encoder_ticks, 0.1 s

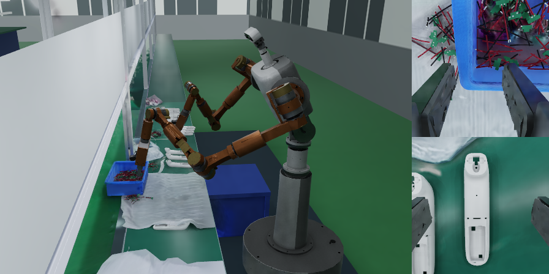R joints 153 -71 -93 -116 15 127 37, 626 -332 117, 38 -9 -92, -21 -98 1, 57. L joints -1 84 -45 -69 -37 102 -56, 799 158 114, 22 0 -98, -3 -100 -1, 26. Base. Camera 626 1773 868, -8 -94 -34, -100 8 0
3786,1235,993,724,2220,3493,2464,57,2032,3004,1538,1259,1625,3211,1410,26,0,0,2048

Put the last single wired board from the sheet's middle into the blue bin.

3786,1235,993,724,2219,3493,2464,56,2082,2945,1526,1151,1578,3236,1513,26,0,0,2049
